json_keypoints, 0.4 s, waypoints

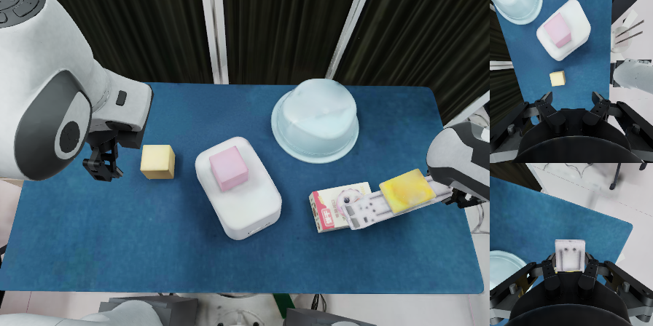R 378 -424 145, -3 -1 -100, -92 -39 3, 58. L 333 241 307, 1 3 -100, -100 3 -1, 85. Camera 114 2 849, 37 3 -93, 9 -100 1
{"right": {"points": [381.6, -422.7, 265.3, 414.4, -408.9, 144.3, 342.5, -439.3, 146.5]}, "left": {"points": [331.0, 238.1, 427.3, 280.2, 242.7, 306.7, 385.0, 239.8, 308.1]}}

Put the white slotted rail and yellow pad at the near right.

{"right": {"points": [286.4, -468.0, 227.8, 303.5, -460.1, 107.7, 268.8, -475.5, 107.8]}}
